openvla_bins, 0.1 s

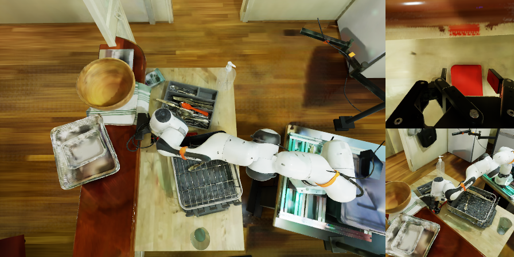R -226 34 1251, -29 27 92, 5 -95 30, 64. Camera 1239, 0 -29 -96

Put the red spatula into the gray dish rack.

136 127 126 128 134 124 161
